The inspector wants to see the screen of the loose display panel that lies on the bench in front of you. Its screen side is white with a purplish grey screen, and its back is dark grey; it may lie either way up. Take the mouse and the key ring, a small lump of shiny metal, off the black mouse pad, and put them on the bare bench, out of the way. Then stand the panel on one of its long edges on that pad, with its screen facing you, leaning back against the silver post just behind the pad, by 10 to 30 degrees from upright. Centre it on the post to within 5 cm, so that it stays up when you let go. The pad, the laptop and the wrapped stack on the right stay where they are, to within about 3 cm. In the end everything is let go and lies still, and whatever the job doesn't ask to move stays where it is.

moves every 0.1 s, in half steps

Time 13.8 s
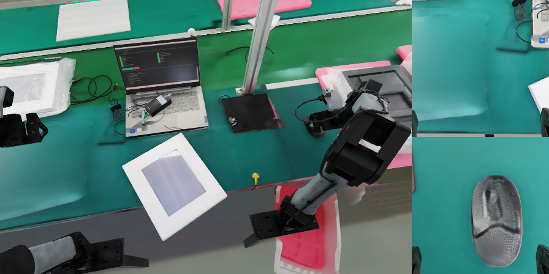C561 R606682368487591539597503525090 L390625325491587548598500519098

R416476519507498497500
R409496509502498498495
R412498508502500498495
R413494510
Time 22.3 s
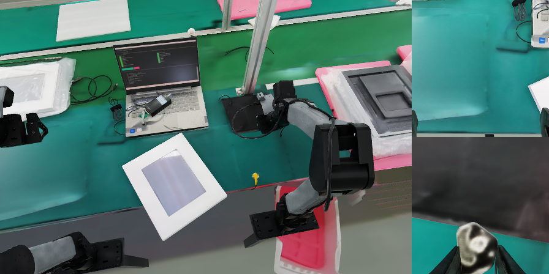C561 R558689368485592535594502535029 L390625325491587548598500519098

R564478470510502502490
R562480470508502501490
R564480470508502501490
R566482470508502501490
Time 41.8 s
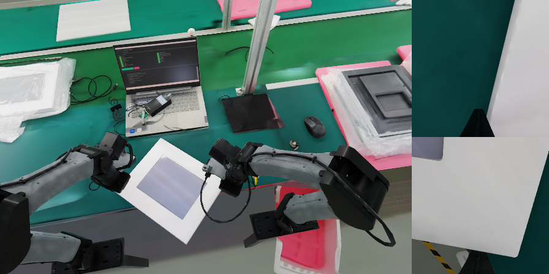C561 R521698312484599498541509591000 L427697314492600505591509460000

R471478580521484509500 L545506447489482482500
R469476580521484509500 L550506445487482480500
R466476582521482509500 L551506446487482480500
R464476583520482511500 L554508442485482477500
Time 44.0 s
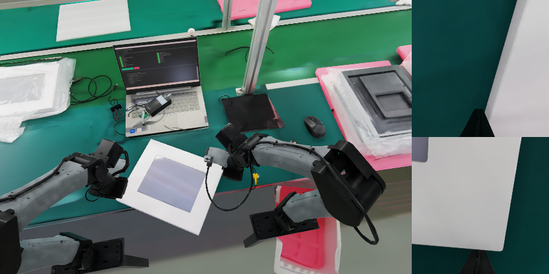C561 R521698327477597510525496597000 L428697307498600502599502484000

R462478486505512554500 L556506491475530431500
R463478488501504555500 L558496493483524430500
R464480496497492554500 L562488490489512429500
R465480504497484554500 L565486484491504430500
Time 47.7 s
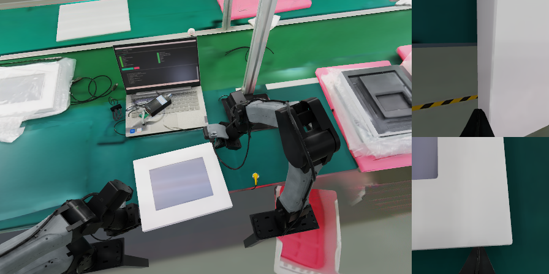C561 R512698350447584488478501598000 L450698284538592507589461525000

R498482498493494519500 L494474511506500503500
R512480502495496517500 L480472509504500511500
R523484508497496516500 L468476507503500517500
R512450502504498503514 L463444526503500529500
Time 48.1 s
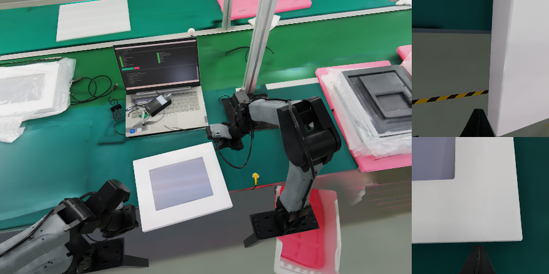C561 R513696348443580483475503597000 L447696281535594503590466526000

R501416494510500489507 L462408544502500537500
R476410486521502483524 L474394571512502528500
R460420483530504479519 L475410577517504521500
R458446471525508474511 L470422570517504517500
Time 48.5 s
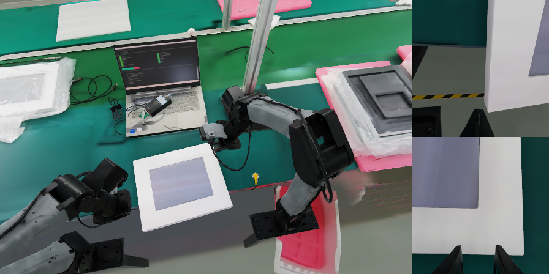C561 R508684342449585485470499595027 L443681289520598502594480528000

R480472485514514476500 L475446551514506514500
R483478483516518476512 L475446555514506510500
R475476478522518477512 L470444558515506509500
R465468464528518478506 L467432567519506507500
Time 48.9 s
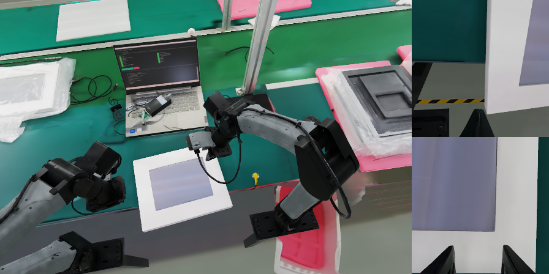C561 R503682336458590490470497595038 L440674295517598505594483528000

R481474481523518483500 L473448550515508507500
R485480483525522486512 L468450547515508507500
R482482475529524486512 L461446550515506509500
R472478461533522487506 L455434562519506507500
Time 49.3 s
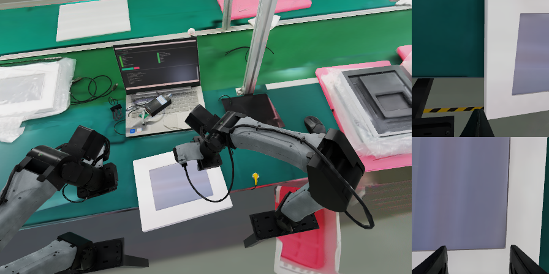C561 R496678327465594501471488595050 L436666303517598511595481526000

R487482478526522490500 L466450547517506507500
R491486482526526492511 L459452542517508509520
R488484476530524493511 L450448543516506511520
R478478460533524495506 L443436551518506511513
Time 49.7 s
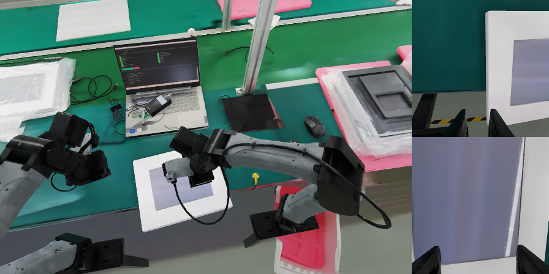C561 R490676316471595513472478593060 L430658311516597520595479525019

R487478480529522499500 L455450537514506510500
R488476484528526501512 L452452535514508512520
R486474475532524501512 L444448533516506513520
R476472460534522504506 L434438542518504513509
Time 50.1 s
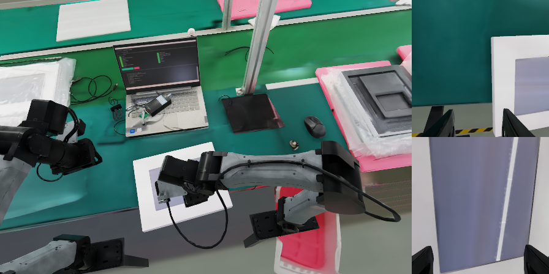C561 R488676307474594523473470592072 L424651317514596526595480523039

R478472484530522505500 L451452528514506512500
R478480486532524505500 L447454524514508514520
R478484476536524504500 L438450520514506516520
R471484457538522504500 L427438525515504517509
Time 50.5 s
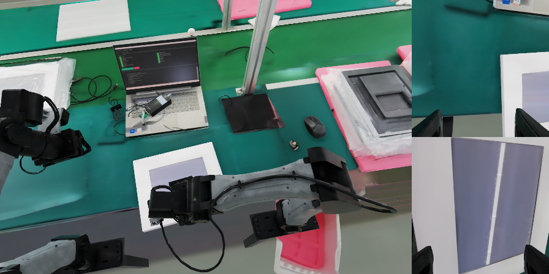C561 R484675296478590536474458587072 L414643322509594534596483522058

R475482480531522509500 L446452518512506516500
R474482488532522513500 L445456513511506518520
R476484484537520512500 L436452510511504518520
R471490469541518511500 L421440509513502520509
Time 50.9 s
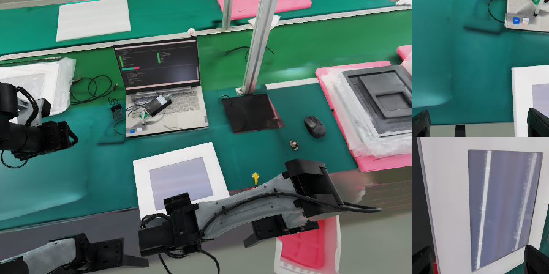C561 R482676287481585549476447582072 L405636325503591540597487521078

R474488484533518511500 L442454507509504518500
R473490490532518517500 L443454501509506520520
R472490487536516518500 L436452498509504522520
R470498475540512517500 L424442496510502524509
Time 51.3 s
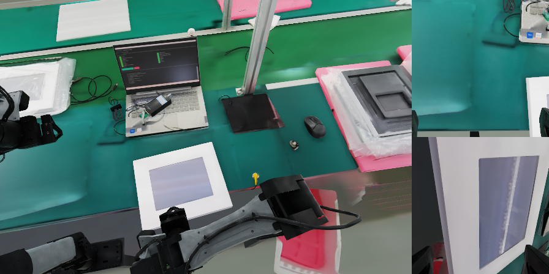C561 R480678281483577561478437574072 L395630326496589545597493522097

R474496486532510515500 L444456495507504519500
R468504483537510520500 L468474495504506513500
R464512474545508522500 L487488496501506508500
R461536467551506525500 L492490497499504506500
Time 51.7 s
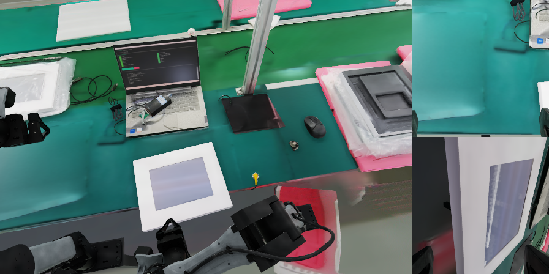C561 R478683274485565574478425562072 L390626325492588548598498520097

R464546474548504526500 L494490497
R463528490540504529500 L494490497
R465518504529502531500 L494488497
R466514511521500530500 L494490499
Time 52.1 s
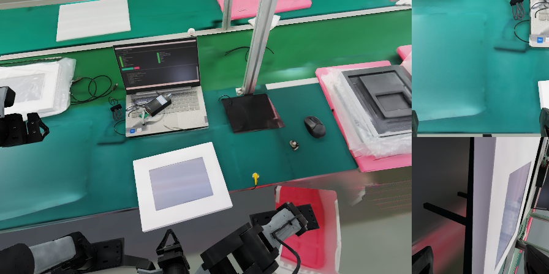C561 R477692271484551584481415549072 L390626325492588547598498519097

R469514513520498524500 L494494499
R472516512517498519500 L494500499
R474512510515496519500 L496500497
R474508508513496518500
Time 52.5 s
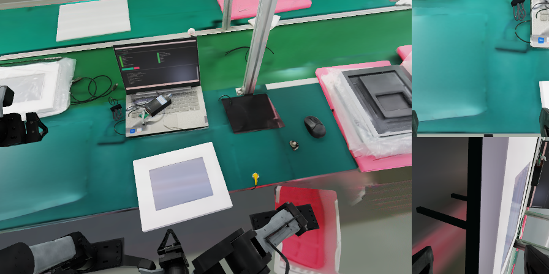C561 R476696272483545588485411542072 L390625325492588547598499519097

R474506508512496516500
R476508508512496514500
R476508508512496514500
R476506508510496514500
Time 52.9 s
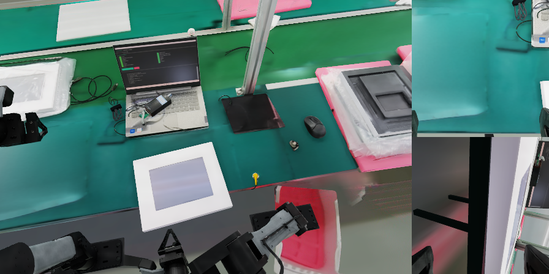C561 R476699273482542589486409540072 L390625325491588547598500519097

R477500506510496514500
R477494506508496513500
R477492506508496513500
R479492507506496511500
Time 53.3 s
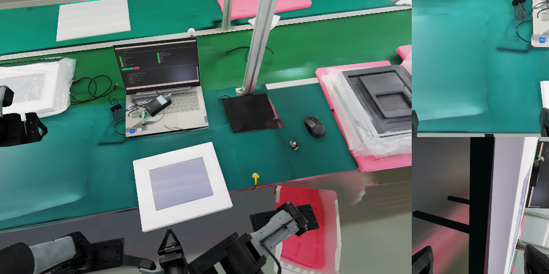C561 R475700273482541589488409539072 L390625325491588547598500519097

R481492507506496511500
R485494506507496509500
R489494504505498507500
R493498503
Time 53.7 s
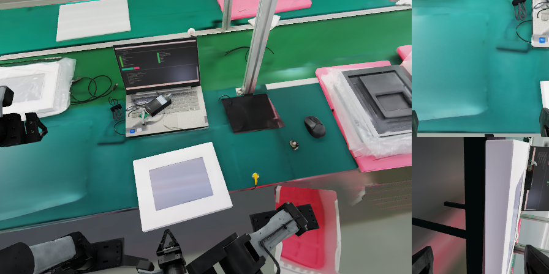C561 R473699273478538590490407537072 L390625325491588547598500519097

R496498501
hold
hold
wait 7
R498502526498498498500
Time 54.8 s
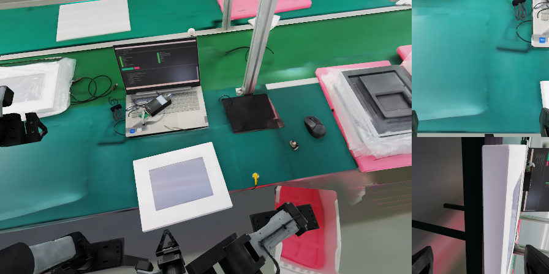C561 R472699273477537590492407537072 L390625325491588547598500519097

R494502552
R496494576502496490500
R494474576504492488500
R492462549506490491500
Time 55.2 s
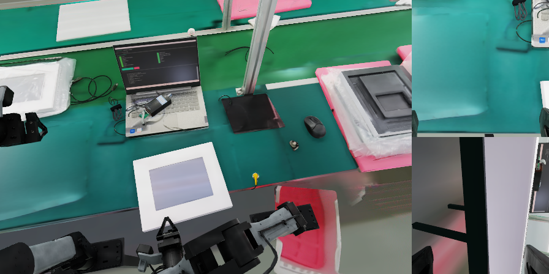C561 R471703283479540589494408540072 L390625325491588547598500519097

R496468540508488489500
R496476534506490491500
R498476536506492491500
R497474530505494493500
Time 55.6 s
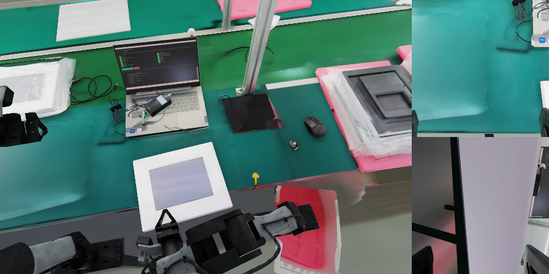C561 R470703289478540589490408539072 L390625325491588547598500519097

R498474524505494495500
R499476520505494497500
R499478520504494499500
R499476520504496499500
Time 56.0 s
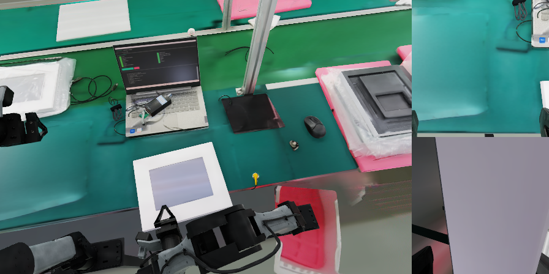C561 R469704292477540589488408538072 L390625325491588547598500519097

R499476518504496499500
R499478516
R502476511
R505476507
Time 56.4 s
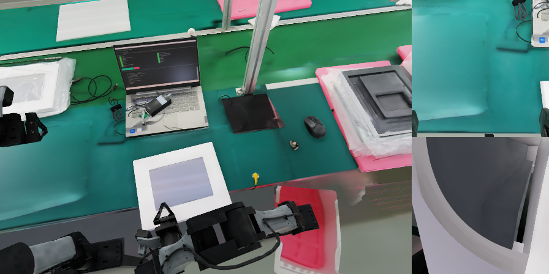C561 R468704294477539589487408537072 L390625325491588547598500519097

R503476505
R504476503
R504476503
R504476503
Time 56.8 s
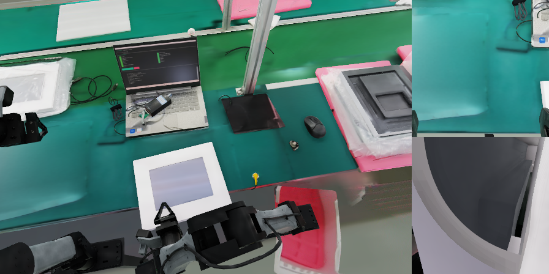C561 R469703294477539589486408537072 L390625325491588547598500519097

R500480502
R500488502
R502496502
hold
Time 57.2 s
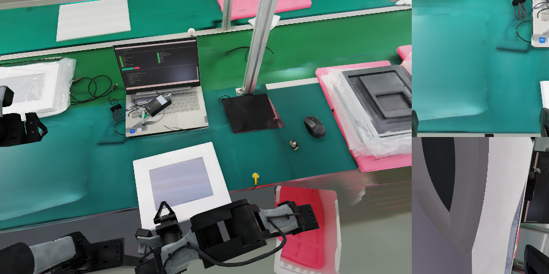C561 R469701295476539589487408537072 L390625325491588547598500519097

hold
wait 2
R497472506
R494444511
R494422511
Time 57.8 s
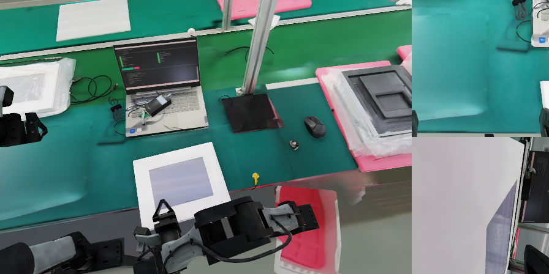C561 R468696296475539589488408537072 L390625325491588547598500519097

R494414511
R492412513
R487404518
R484424514
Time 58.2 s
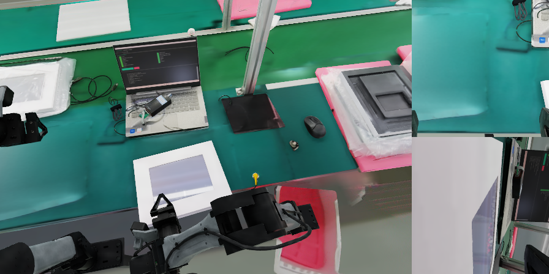C561 R469686297476541588487409539073 L390625325491588547598500519097

R484446510
R485468506506500501460
R487472504506500501460
R485472506508500503460
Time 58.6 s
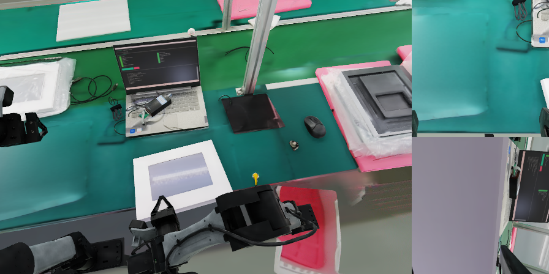C561 R469684297476542588486409539034 L390625325491588547598500519097

R485472506508500503466
R487478504506500503475
R490494496498498498478
R490494496498498498478
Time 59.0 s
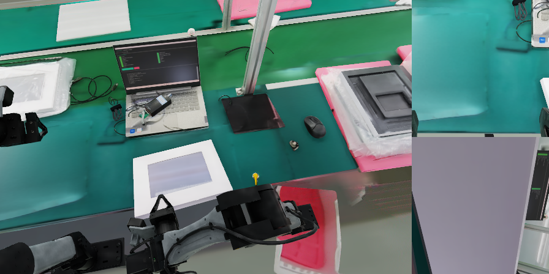C561 R468681299476538589489408537023 L390625325491588547598500519097

R490494496500498498478
R490452513494502499490
R490412527488508502490
R503378545488514510490
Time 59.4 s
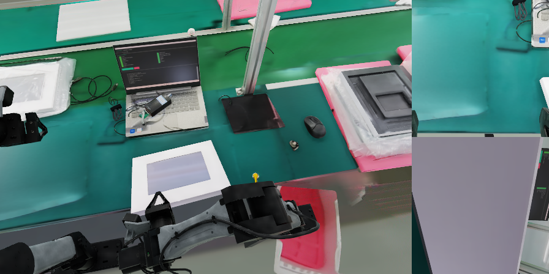C561 R467676300480547586488412545023 L390625325491588547598500519097

R515356555497516520490
R528344563507520532490
R533334570516524539490
R524370553521518534490
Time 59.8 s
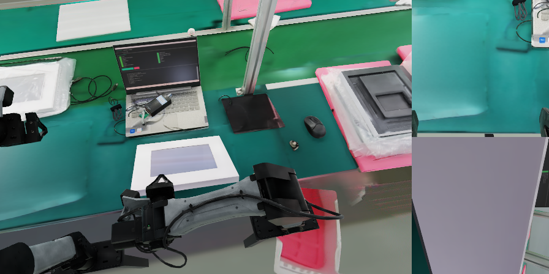C561 R471661307485554583496416554023 L390625325491588547598500519097

R529370555524522536490
R541366559526524539490
R559350573525532545490
R545366560525526543490
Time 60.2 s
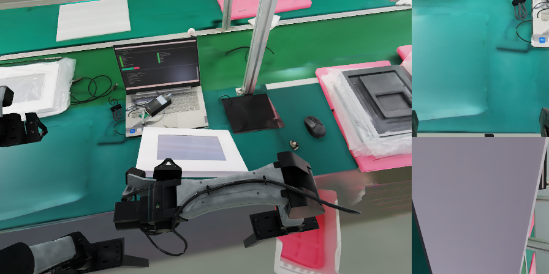C561 R476649314489553584511417554023 L390625325491588547598500519097

R549362561527528545490
R559368562527530545490
R577364571527536547490
R562384557528528539490
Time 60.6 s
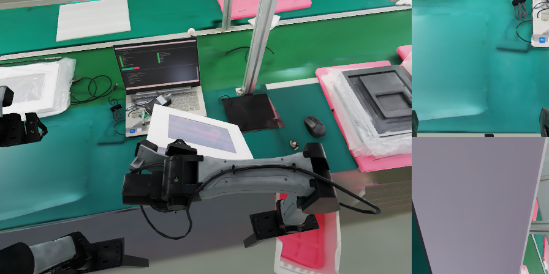C561 R486634323493551586534421550023 L390625325491588547598500519097

R565384551528530541490
R570388552525532543490
R583386560522538548490
R596382560522542550490
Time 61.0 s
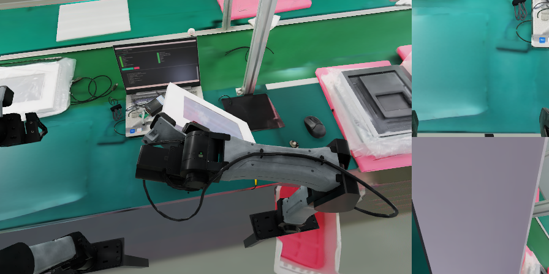C561 R494625329496550586551427545023 L390625325491588547598500519097

R595388554522540550490
R588402547521538548490
R563424535518530537490
R566432531516532537490
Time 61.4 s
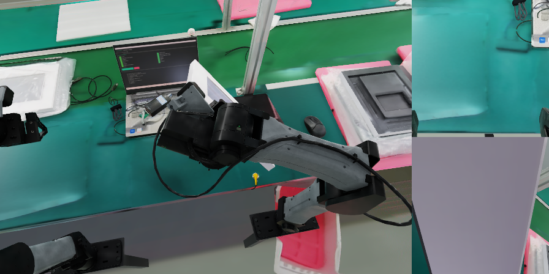C561 R508613336502550587572439533023 L390625325491588547598500519097

R569434534514534541490
R558442528515530533490
R565438525514532537490
R569440525514534539490
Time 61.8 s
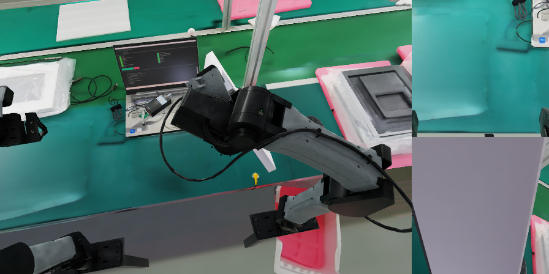C561 R515610339506553585582449526023 L390625325491588547598500519097

R576442529511538546490
R579444527510540548490
R575448524508540548490
R567456523506540548490
